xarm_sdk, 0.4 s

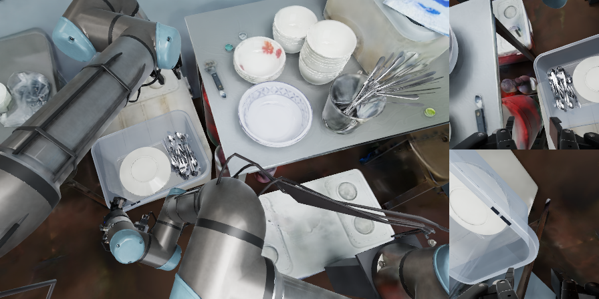R 453 299 -220, 57 32 -75, -73 62 -29, 50. L 667 -22 101, -15 -26 -95, 18 94 -28, 46. Camera 148 -4 756, 37 -13 -92, -32 -95 0
right.set_servo_cartesian([452.7, 299.2, -220.1, -158.9, 36.3, -117.5])
right.set_gripper_position(490)
left.set_servo_cartesian([667.4, -22.2, 100.7, -163.4, -5.7, 167.5])
left.set_gripper_position(444)

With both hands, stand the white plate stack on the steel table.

right.set_servo_cartesian([452.5, 299.0, -220.4, -159.0, 36.4, -117.6])
right.set_gripper_position(489)
left.set_servo_cartesian([709.7, 38.9, -103.1, -181.2, -7.1, 181.1])
left.set_gripper_position(439)
